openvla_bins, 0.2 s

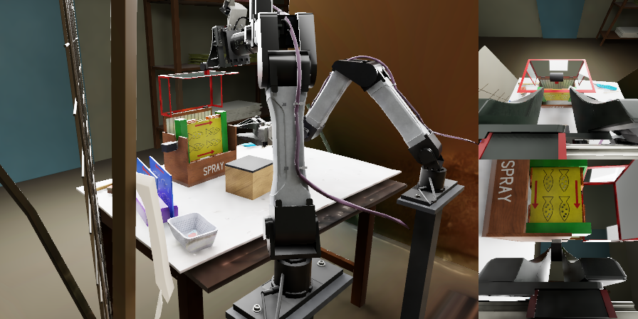R -18 -91 1281, -98 10 -18, -5 -96 -28, 22. L -62 -266 1085, -71 -6 70, 69 -23 68, 58. Camera 427, -1 -95 -31

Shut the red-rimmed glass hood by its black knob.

128 128 128 128 128 128 21 125 128 131 128 129 128 165
